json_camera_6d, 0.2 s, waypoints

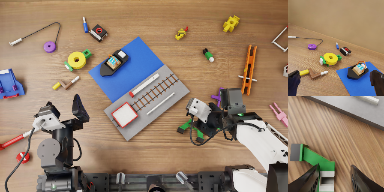R 182 84 869, -48 5 87, 45 -84 30, 41. L -249 18 741, -13 -90 41, 94 -24 -23, 90. Camera 890, -1 -31 -95
{"right": {"position": [0.182, 0.084, 0.869], "rotation": [-0.752, -0.534, -0.386, 0.447, -0.844, 0.297], "gripper": 0.041}, "left": {"position": [-0.249, 0.018, 0.741], "rotation": [-0.301, -0.360, -0.883, 0.945, -0.237, -0.226], "gripper": 0.090}}

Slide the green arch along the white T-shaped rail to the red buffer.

{"right": {"position": [0.183, 0.103, 0.880], "rotation": [-0.762, -0.551, -0.339, 0.455, -0.829, 0.326], "gripper": 0.041}, "left": {"position": [-0.249, 0.018, 0.741], "rotation": [-0.301, -0.359, -0.883, 0.945, -0.237, -0.226], "gripper": 0.090}}
